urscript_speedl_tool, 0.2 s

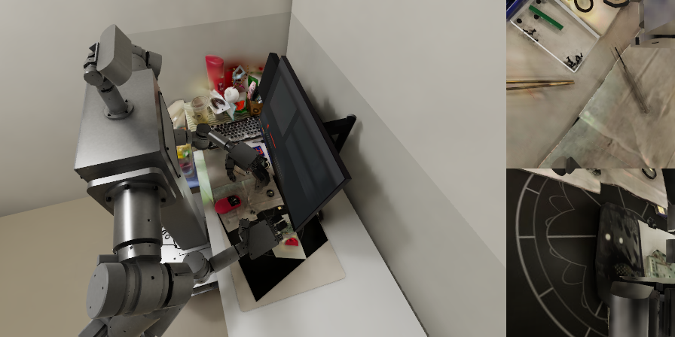R 30 913 361, -8 84 54, -99 -10 1, 85, tips -59 -45 148, -85 -142 146, -60 -161 144, -6 -90 64. L -30 923 584, -18 97 -18, 98 15 -15, 97, tips -59 61 142, -81 169 130, -59 194 128, -11 105 32. Camera 973, 0 82 57, 100 0 0

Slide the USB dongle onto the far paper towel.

speedl(in_tool([-0.040, -0.016, 0.039, 0.14, 0.25, 0.11]), a=5) # right
rq_move(76) # right
set_thumb([0.000, 0.000, 0.000]) # right
set_index([0.000, 0.000, 0.000]) # right
set_middle([0.000, 0.000, 0.000]) # right
set_ring([0.000, 0.000, 0.000]) # right
speedl(in_tool([0.004, 0.001, 0.032, 0.00, 0.00, 0.00]), a=5) # left
rq_move(59) # left
set_thumb([0.000, 0.000, 0.000]) # left
set_index([0.000, 0.000, 0.000]) # left
set_middle([0.000, 0.000, 0.000]) # left
set_ring([0.000, 0.000, 0.000]) # left
